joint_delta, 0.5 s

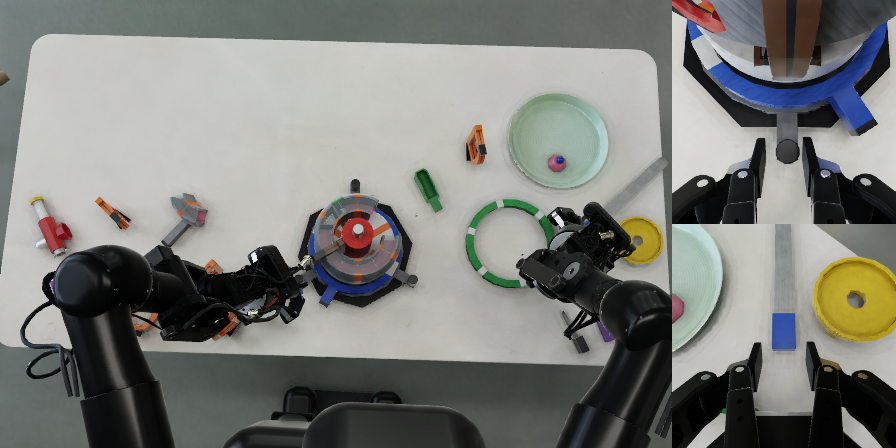R joints 79 -24 -50 71 1 -28 -28, 436 -412 44, 42 -45 -78, -73 -68 0, 41. L joints -87 18 51 -96 73 9 11, 318 110 49, 27 -41 -87, -84 -54 -1, 30. Camera 140 29 1358, 21 1 -98, 5 -100 0

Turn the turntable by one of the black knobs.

R500500500500500500500499 L511490496515498502496499
